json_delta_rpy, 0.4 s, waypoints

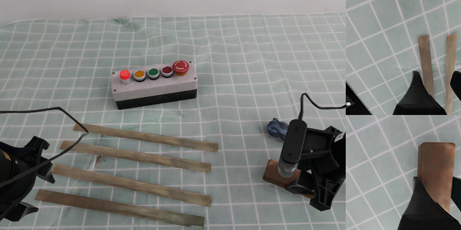R 238 -173 49, 15 29 -95, 89 -46 0, 38. L 215 265 74, 17 -2 -98, 90 -40 17, 42. Camera 30 31 517, 60 2 -80, -2 -100 -3

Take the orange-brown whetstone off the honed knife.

{"right": {"position": {"x": -0.3, "y": -21.5, "z": 3.6}, "rotation": {"roll": 1.0, "pitch": 0.4, "yaw": 0.7}, "grip": 0.32}, "left": {"position": {"x": 4.7, "y": -0.2, "z": -11.3}, "rotation": {"roll": 0.5, "pitch": 6.2, "yaw": 7.2}}}
